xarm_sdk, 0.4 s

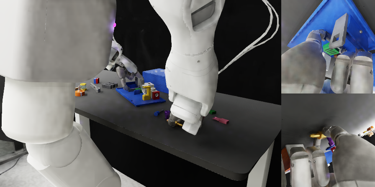R 226 -307 8, 7 50 -86, -99 14 0, 13, tips -38 -89 192, -36 -108 192, -19 -80 97, 0 -82 92, 20 -87 81. L 414 61 27, -7 -16 -98, 91 -42 0, 58, tips -49 68 199, -49 138 200, -17 78 100, 1 80 93, 21 82 84. Camera -416 -699 347, 73 62 -30, 65 -76 0
right.set_servo_cartesian([226.4, -307.2, 7.8, 179.9, 30.6, -98.0])
right.set_gripper_position(119)
right.move_thumb(-37.8, -88.7, 191.5)
right.move_index(-36.3, -108.4, 192.3)
right.move_middle(-19.2, -79.9, 96.5)
right.move_ring(0.2, -82.0, 92.4)
right.move_little(20.0, -87.5, 80.9)
left.set_servo_cartesian([414.4, 61.1, 27.2, 180.0, 10.1, 65.3])
left.set_gripper_position(517)
left.move_thumb(-49.5, 68.2, 199.5)
left.move_index(-49.1, 137.7, 199.8)
left.move_middle(-16.6, 78.2, 100.3)
left.move_ring(1.2, 79.7, 92.9)
left.move_little(20.8, 82.4, 84.1)

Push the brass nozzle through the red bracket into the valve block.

right.set_servo_cartesian([225.7, -307.6, 24.2, 179.9, 30.6, -98.1])
right.set_gripper_position(0)
left.set_servo_cartesian([414.4, 61.2, 27.3, 180.0, 10.1, 65.3])
left.set_gripper_position(136)
